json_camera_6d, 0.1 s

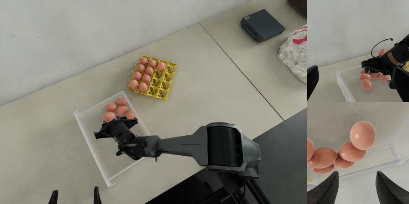R -169 81 679, -48 -24 84, -86 29 -42, 48. L -210 250 449, -8 -91 40, 99 -3 12, 99. Camera 755, -1 -39 -92
{"right": {"position": [-0.169, 0.081, 0.679], "rotation": [0.142, 0.928, 0.346, -0.863, 0.287, -0.416], "gripper": 0.048}, "left": {"position": [-0.210, 0.250, 0.449], "rotation": [0.100, -0.406, -0.908, 0.992, -0.033, 0.124], "gripper": 0.099}}

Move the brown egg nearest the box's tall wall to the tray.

{"right": {"position": [-0.181, 0.097, 0.670], "rotation": [0.236, 0.861, 0.451, -0.837, 0.416, -0.357], "gripper": 0.047}, "left": {"position": [-0.210, 0.250, 0.449], "rotation": [0.099, -0.405, -0.909, 0.992, -0.034, 0.124], "gripper": 0.099}}
